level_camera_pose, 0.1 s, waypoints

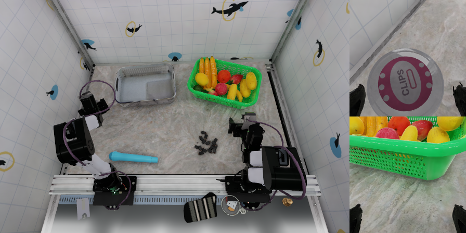R 277 900 471, -5 36 93, 100 8 2, 92. L -483 895 568, -42 61 68, 85 1 52, 91. Camera 971, -5 87 49, 100 5 0
R569725368495536593600508502092 L379724392458561568585501552091

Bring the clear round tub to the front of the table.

R569725367496536593600508502092 L378722396459557571586500550092
